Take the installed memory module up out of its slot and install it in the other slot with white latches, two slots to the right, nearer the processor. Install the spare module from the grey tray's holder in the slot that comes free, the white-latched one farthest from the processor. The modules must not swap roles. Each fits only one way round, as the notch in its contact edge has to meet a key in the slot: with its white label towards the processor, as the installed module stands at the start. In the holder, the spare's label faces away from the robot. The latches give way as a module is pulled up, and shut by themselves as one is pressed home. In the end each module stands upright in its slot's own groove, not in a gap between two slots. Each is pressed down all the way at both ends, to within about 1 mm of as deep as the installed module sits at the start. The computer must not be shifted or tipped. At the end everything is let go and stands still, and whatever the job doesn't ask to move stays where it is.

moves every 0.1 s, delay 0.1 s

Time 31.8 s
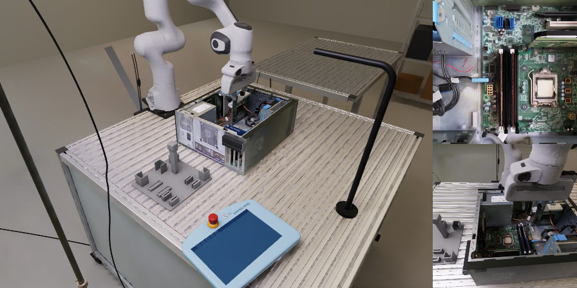C534 R525637541499600500437500422030e450519601

R497543490500500499481
R499551496
R501551501
R501545500
R501533498
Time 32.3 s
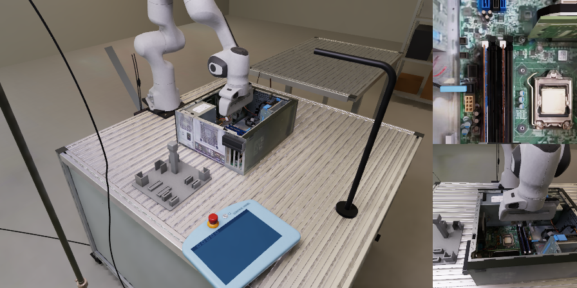C534 R523660538500600501437501422000e459525586

R502528499
R502521499
R501516500
R501509500
R501505500
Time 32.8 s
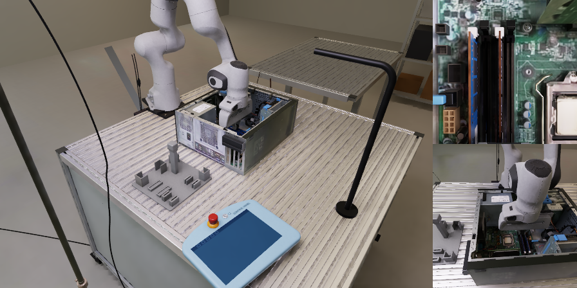C534 R523672537500600501437501422000e466531579

R501502500
hold
hold
hold
R500503500
R500504500
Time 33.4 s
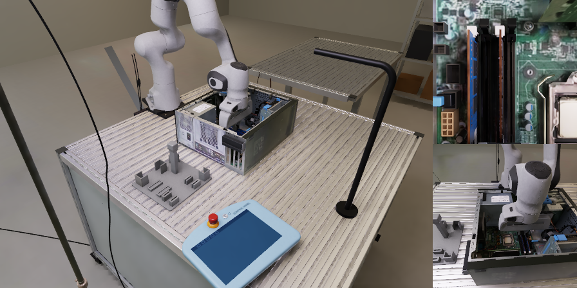C534 R523673537500600500437500422000e467532578

R500505500
R501504500
R501503500
R500502499
R500502500
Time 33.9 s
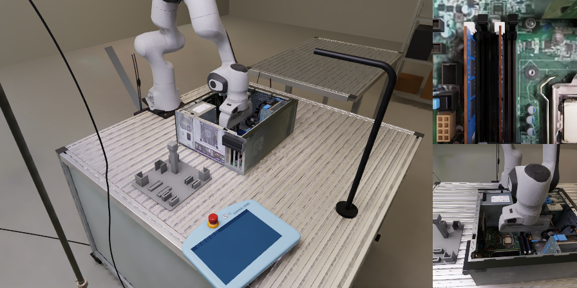C534 R523674537500600500437500422000e467532578

R500503500
R500503500
R500503500
R500503500
R500503500
R500503500
R500503500
R500503500
R500503500
R500503500
R500503500
R500503500
R500503500
R500503500
R500503500
R500504500
R500504500
R500505500
R500505500
R500505500
R500505500
R500504499
R500504499
R500504499
R500504500
R500504500
R500504499
R500504499
R500504500
R500504500
R500504499
R500492499
R500480500
R499463500500500500540
R498453503501499501540
R496447504501499501540
R495445505501500500540
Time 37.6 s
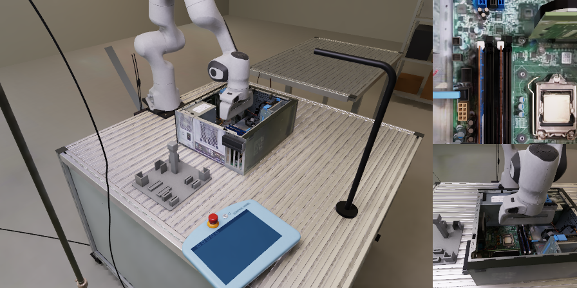C534 R524659537500600500438500422037e460526586

R493451506500500500533
R492459507501500500520
R494472505
R496477503
R497485503
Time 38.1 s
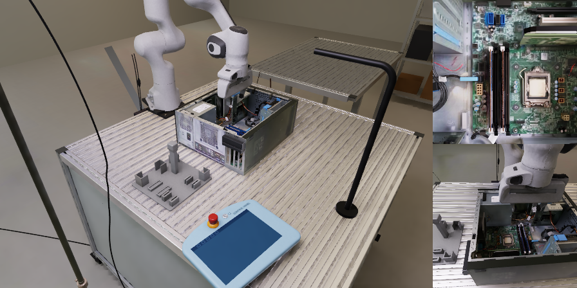C534 R521638539500600500437500422076e449518601

R498488503
R498494502
R499498501
hold
hold
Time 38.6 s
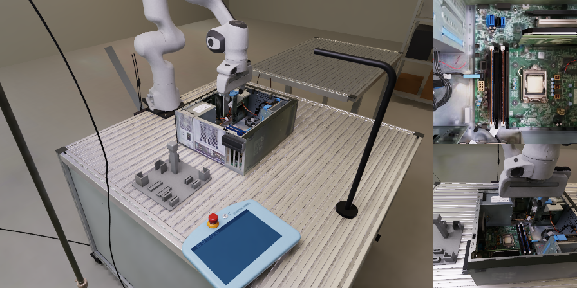C534 R521634539500600500437500422076e446518604

hold
hold
hold
hold
hold
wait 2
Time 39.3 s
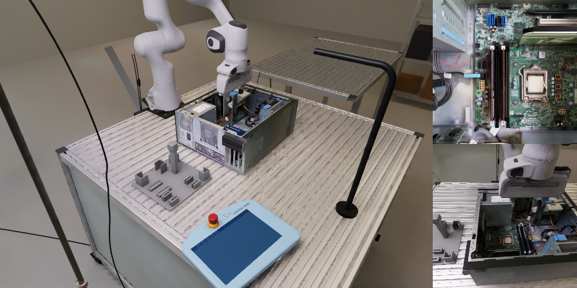C534 R521634539500600500437500422076e446518604

hold
hold
hold
hold
hold
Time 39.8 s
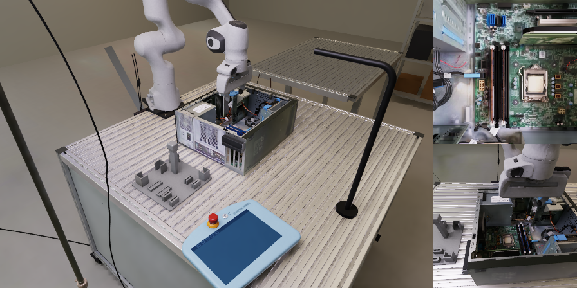C534 R521634539500600500437500422076e446518604

done
